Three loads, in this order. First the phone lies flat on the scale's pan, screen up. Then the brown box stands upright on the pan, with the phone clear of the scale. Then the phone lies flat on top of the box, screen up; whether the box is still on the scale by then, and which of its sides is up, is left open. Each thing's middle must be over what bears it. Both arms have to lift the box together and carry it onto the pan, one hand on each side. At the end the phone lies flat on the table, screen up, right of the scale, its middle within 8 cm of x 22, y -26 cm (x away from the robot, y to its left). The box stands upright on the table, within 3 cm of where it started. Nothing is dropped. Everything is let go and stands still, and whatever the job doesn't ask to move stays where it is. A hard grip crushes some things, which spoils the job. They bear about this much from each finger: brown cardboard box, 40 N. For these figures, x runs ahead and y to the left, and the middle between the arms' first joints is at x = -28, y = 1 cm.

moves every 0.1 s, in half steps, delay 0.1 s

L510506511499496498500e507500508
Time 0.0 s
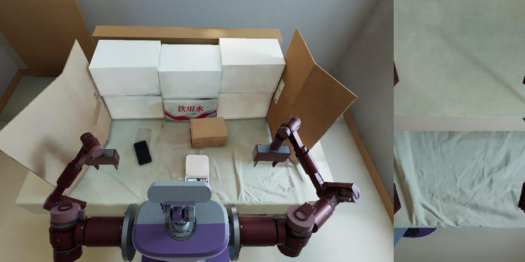C557 R592780381500600499600500499092e652754335 L385791381499600501600501502092e342774328

L542518541499490496500e531504529
L575532576498482494500e557504554
L604544599495476493500e578500572
L616546608497474497500e591494579
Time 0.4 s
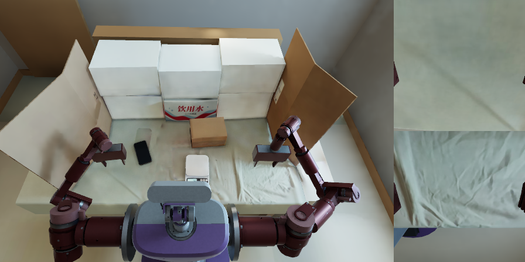C557 R592780381500600499600500499092e652754335 L395797392501600498599499515092e350774334

L620542607500476500500e596486577
L611536593501478504500e591482568
L586524572502482506500e575482552
L555512542503492503500e547486530
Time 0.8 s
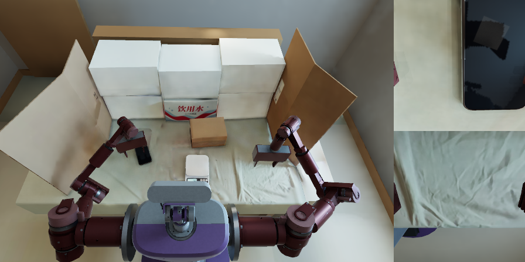C557 R592780381500600499600500499092e652754335 L416807413500600498594501534092e367772348

L526502514e518496511
L511498502
L508498499
L506498500
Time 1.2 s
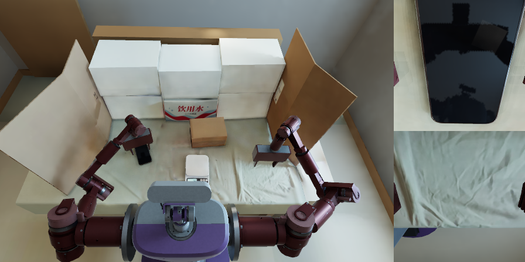C557 R592780381500600499600500499092e652754335 L421808417500600499593501536092e372770352

L506498500
L508498499
L504500501
hold
L506508498
L511516496
L508512497
L504514499
L502518499
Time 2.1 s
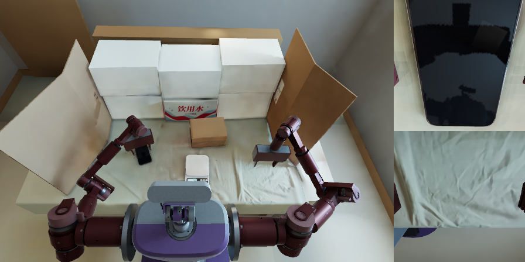C557 R592780381500600499600500499092e652754335 L423810417499600500593501536092e373771351

L500518500
L500514500
L500512500
L500510500
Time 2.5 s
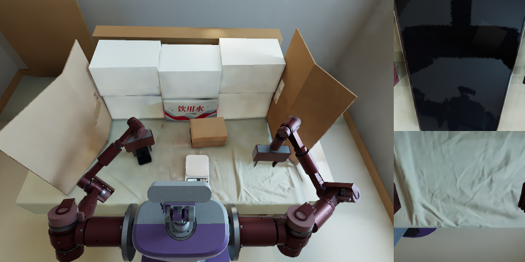C557 R592780381500600499600500499092e652754335 L423813417500600500593501536092e373772350

L500504500500502500478
L502502499500502500478
L502502499500500500493
L500500500500500500493
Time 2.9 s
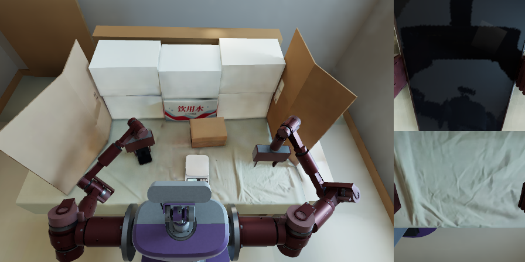C557 R592780381500600499600500499092e652754335 L423814417500600500593500536078e373772350

L500500500500500500493
L500474500
L500448500
L500466500
L501492502
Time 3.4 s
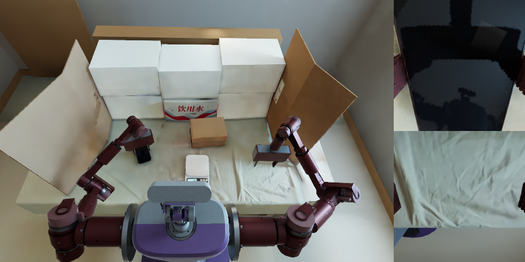C557 R592780381500600499600500499092e652754335 L423809417499600500594501535078e373771352

hold
hold
L529498498499504498490e511494509
L604492496499514496490e545480531
L689486483500524494504e586458553
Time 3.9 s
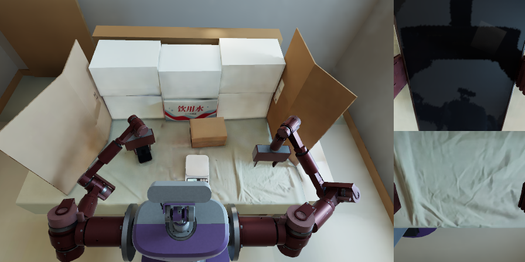C557 R592780381500600499600500499092e652754335 L428808416500600499594501533078e377769354

L743478462499532492500e617438561
L755476437499534496490e637422558
L734478419501532502490e639412547
L689486415505526507504e627414530
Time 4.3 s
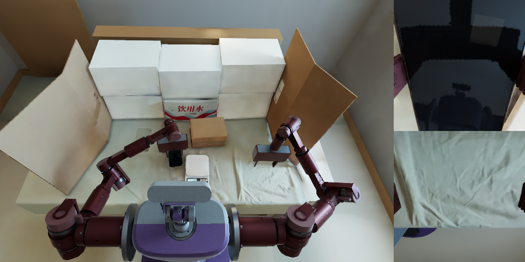C557 R592780381500600499600500499092e652754335 L478804406503600498599497511078e399756365

L634494430505518507490e602430513
L578498456502510506493e563456504
L529498486501502502494e526482502
L506498498502500499493
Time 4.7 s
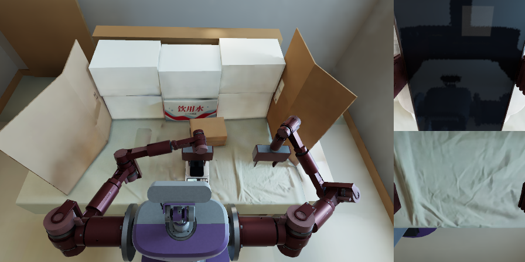C557 R592780381500600499600500499092e652754335 L504803393499600499600500499078e419744369

hold
hold
hold
hold
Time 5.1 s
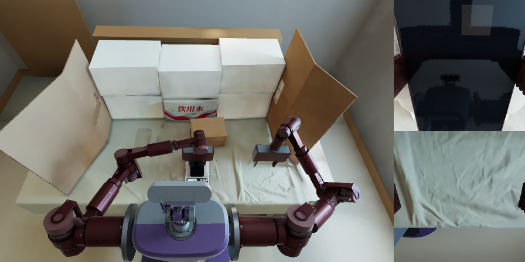C557 R592780381500600499600500499092e652754335 L505803393499600500600501500078e419743369

L500510500
L500520500
L500516500
L500510500e496488506
L500504500500500500515e496486508
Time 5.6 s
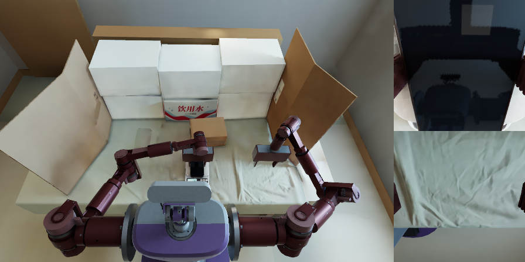C557 R592780381500600499600500499092e652754335 L505805393499600500600501500078e419744369

L499500503500500500515
L498500501500500500505
hold
hold
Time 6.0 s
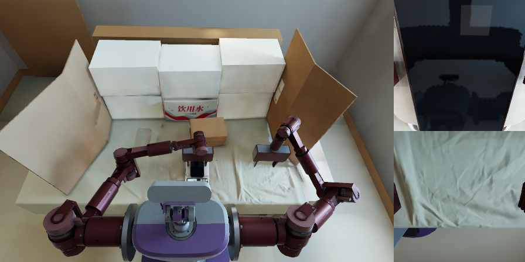C557 R592780381500600499600500499092e652754335 L504805394500600500600500500092e418742370

hold
L500486500
L500470500
L495466521500512500500
L485466543500524500500
L479458556500530500500e490444520
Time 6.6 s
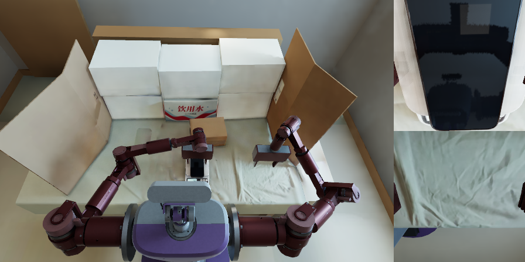C557 R592780381500600499600500499092e652754335 L504800397500600500600500493092e418739371

L478452565500534500500e491436522
L476450570503534501500
L476452565502534499500
L479458556500530500500
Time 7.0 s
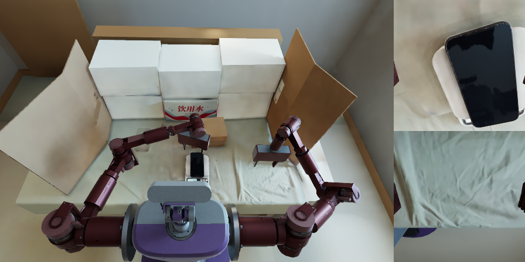C557 R592780381500600499600500499092e652754335 L499791410499600500594501467092e416728374

L483464548500526500500
L492480526500512500500
L498496507e501484502
Le499490503
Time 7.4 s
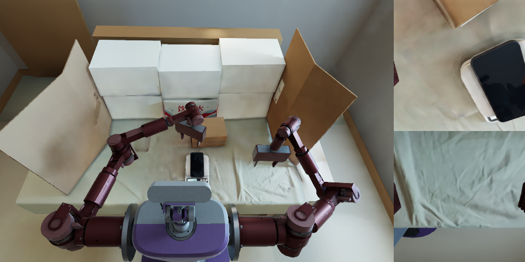C557 R592780381500600499600500499092e652754335 L496785419500600500589500454092e417722376

hold
hold
hold
L500500500500502500500e498500501
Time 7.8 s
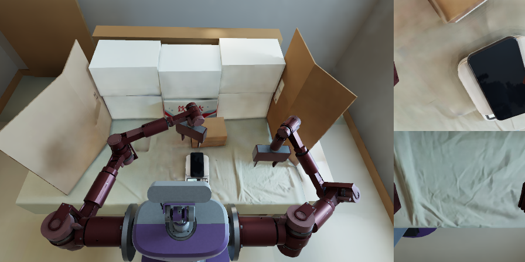C557 R592780381500600499600500499092e652754335 L496785418500600499589500454092e417722376

L499498504499508498500e496502501
L501498510500516494500e492506501
L501498515500522489500e485512501
L499498522500526489500e484514501
L498498524502530487500e485514501
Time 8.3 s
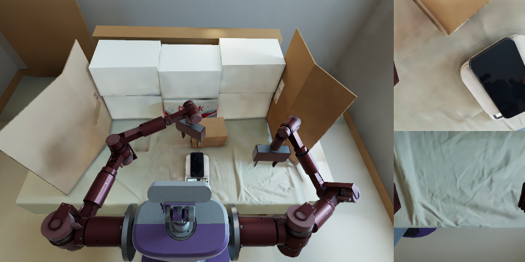C557 R592780381500600499600500499092e652754335 L496784420505600500581496442092e415723376

L498498526504534486500e479518501
L494498532504536486500e481518500
L493498534506538485500e478520499
L489498536509538484500e475522500
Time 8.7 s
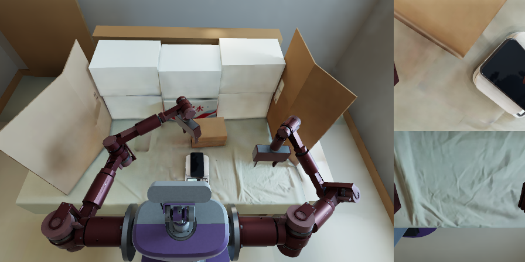C557 R592780381500600499600500499092e652754335 L496783427517599500558490419092e410727376

L487498534509536484500e472524499
L483500536509536484500e476522498
L485500535512534485500e478520497
L484500533513530489500e480518496
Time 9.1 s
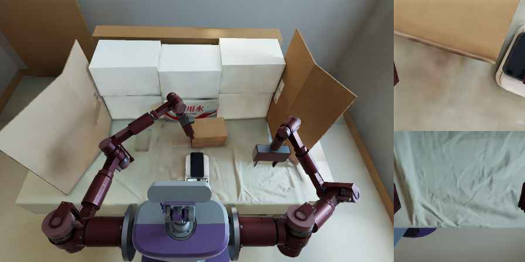C557 R592780381500600499600500499092e652754335 L494782434528596501535491407092e406731376

L483500531511528490500e482516498
L484502527511524490500e484516497
L486502522510518492500e484514497
L488502515507514495500e491508499
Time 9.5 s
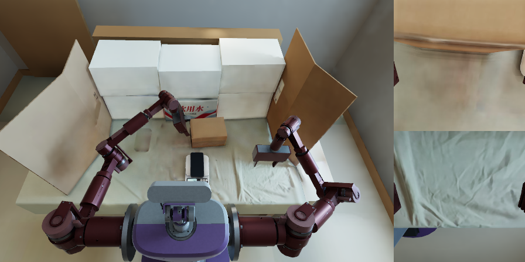C557 R592780381500600499600500499092e652754335 L490782440536593503515497401092e402735375

L493500509504508499500e496504499
Le500502500
hold
hold
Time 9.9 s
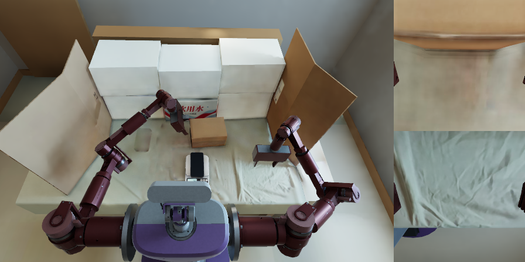C557 R592780381500600499600500499092e651754336 L489783442537593504510500401092e401736375

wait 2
R493502505e494504506
R472510518e476512521
R443518537501500502500e452522540
R415526549e427532553
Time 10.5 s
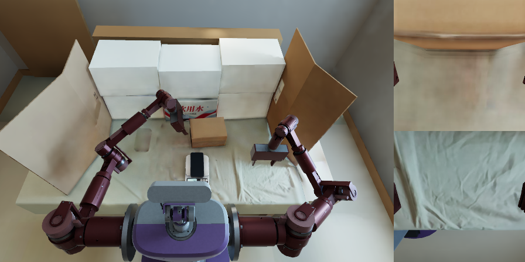C557 R588781383500600500600500499092e647755339 L489782442537593504510500401092e401736375

R389532553501500504500e403540561
R367536550e383544560
R347538542e363544558
R337540529e351540547
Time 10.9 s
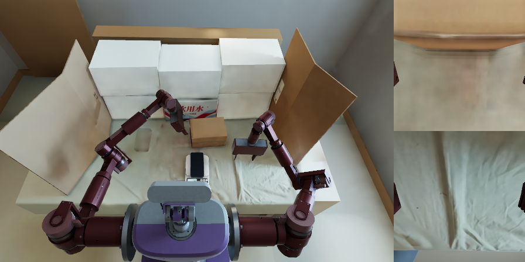C557 R564788395498600500600502498092e626763351 L489782442537593504510500401092e401736375

R331538514e347536534
R332532499e347530522
R339524488499498498500e351520509
R359518477499498496500e367514500
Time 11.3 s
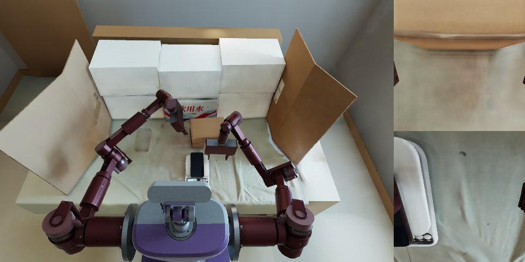C557 R525796397499600500600501498092e592770358 L489782442537593504510500401092e401736375

R381512474501496497500e387508493
R412508478e418504490
R448504484499498498500e451500494
R481500494e480498498
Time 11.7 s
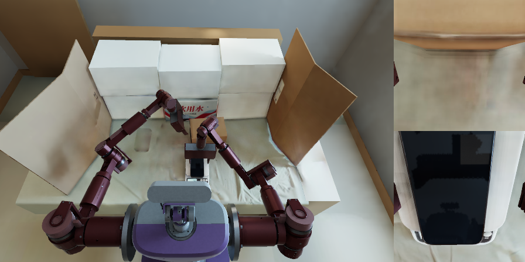C557 R506798393500600500600500501092e573772357 L489782442537593504510500401092e401736375

R496500499
hold
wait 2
R500512500
R503524501
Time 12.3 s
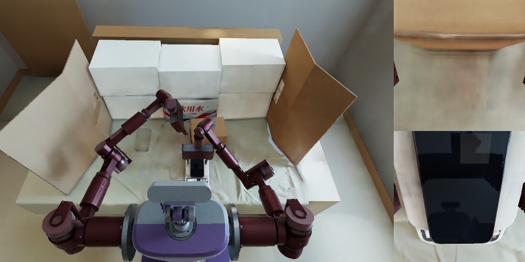C557 R504799392501600500600499501092e571772356 L489782442537593504510500401092e401736375

R503528501
R502528499
R502520499
R500510500
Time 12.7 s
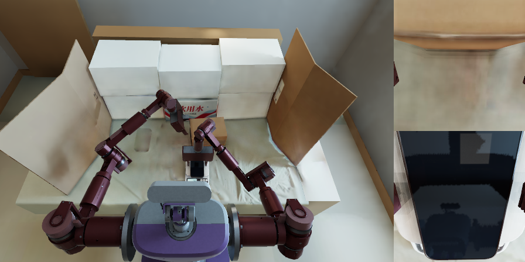C557 R505804392501600500600499501092e572774355 L489782442537593504510500401092e401736375

R500508500
R500506500500500500478
R500502500500500500478
R500500500500500500492
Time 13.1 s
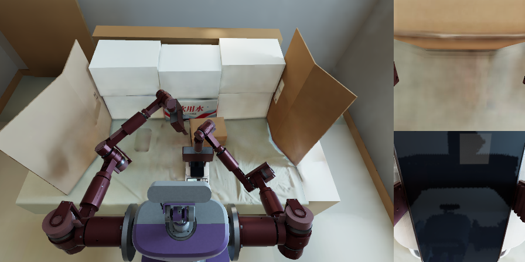C557 R505806392501600500600499501078e573775355 L489782442537593504510500401092e401736375

R500500500500500500493
R500500500500500500493
R500490500
R500480500
R532464508500484500490
R565452518500468500490
R570454520502468499490
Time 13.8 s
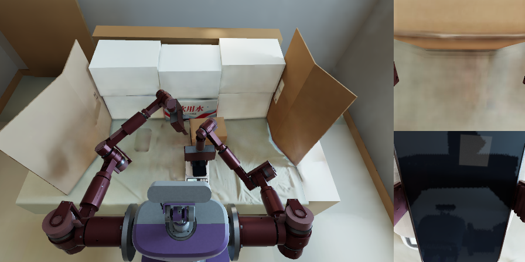C557 R510801393501600500599499510078e575773356 L489782442537593504510500401092e401736375

R563456516503472501490
R533476510501486502490
R510496505
hold
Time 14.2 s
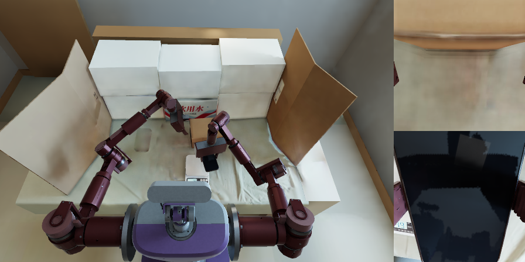C557 R521794397501600501597499525078e584769360 L489782442537593504510500401092e401736375

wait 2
R503500501e500498500
R508504504500494500490e506500500
R517508507500488500490e514502497
R527510512498484501490e520504497
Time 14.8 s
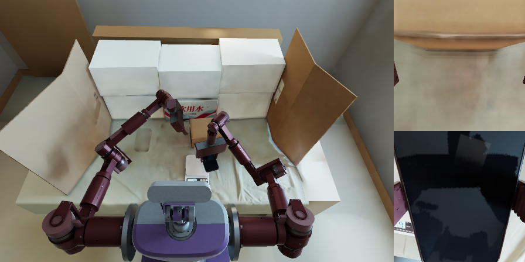C557 R521795397501600501596499529078e585770360 L489782442537593504510500401092e401736375

R535514515498480501490e528504495
R540518518500476500490e533506493
R549520519500474500490e539506491
R555520519498472501490e544506487
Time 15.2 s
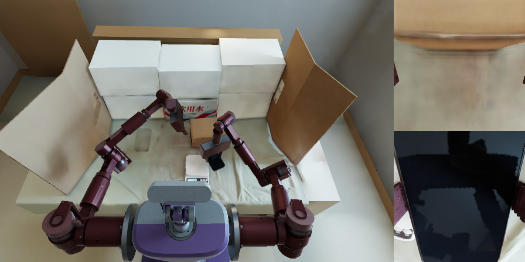C557 R529798400501600500589499545078e592771358 L489782442537593504510500401092e401736375

R560522519500468500490e546506486
R564522520501466502490e549506483
R568522519500466500490e550506480
R569522516500466500490e550504480
